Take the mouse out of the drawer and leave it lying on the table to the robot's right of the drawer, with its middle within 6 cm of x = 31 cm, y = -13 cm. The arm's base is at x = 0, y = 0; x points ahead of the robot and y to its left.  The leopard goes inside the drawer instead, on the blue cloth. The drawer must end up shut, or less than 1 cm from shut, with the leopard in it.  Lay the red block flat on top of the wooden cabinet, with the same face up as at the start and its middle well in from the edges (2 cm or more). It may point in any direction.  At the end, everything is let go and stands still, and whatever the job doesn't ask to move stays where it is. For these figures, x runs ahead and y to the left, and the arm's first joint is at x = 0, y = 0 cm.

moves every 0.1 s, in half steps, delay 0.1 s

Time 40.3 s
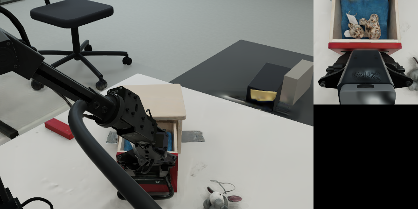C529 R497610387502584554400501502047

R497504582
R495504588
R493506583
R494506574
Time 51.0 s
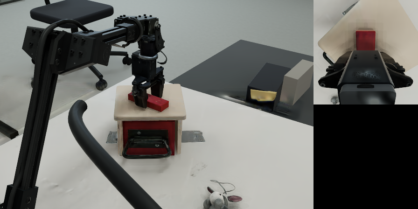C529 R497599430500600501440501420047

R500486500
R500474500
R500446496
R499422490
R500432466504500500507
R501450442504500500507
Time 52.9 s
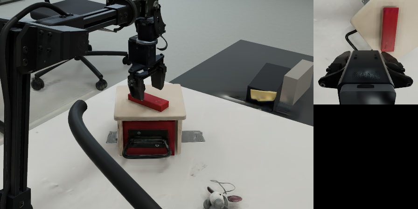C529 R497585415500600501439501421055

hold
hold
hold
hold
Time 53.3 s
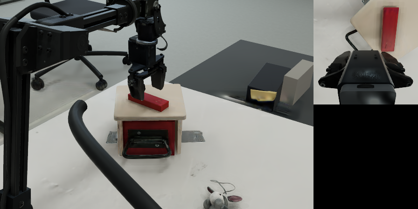C529 R497585415500600501439501421055

hold
hold
hold
hold
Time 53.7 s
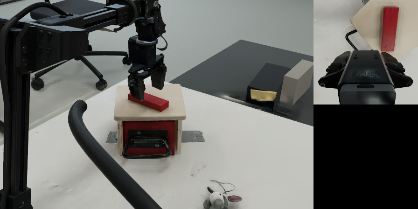C529 R497585415500600501439501421055

hold
hold
hold
hold
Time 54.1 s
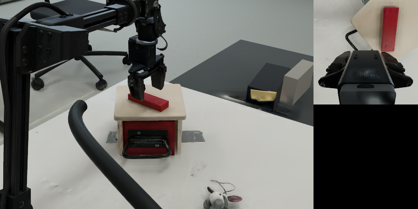C529 R497585415500600501439501421055

done
